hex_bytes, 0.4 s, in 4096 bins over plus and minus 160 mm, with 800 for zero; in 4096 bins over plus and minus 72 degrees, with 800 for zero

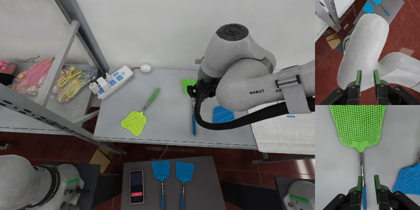R 169 585 299, 0 100 -1, 100 0 -4, 26. L -435 188 -35, 31 95 -9, 62 -27 -74, 27. Camera 654, -3 91 42, 100 3 0

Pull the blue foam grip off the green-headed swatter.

7F57B481E800800800B338058057FF800800800B44
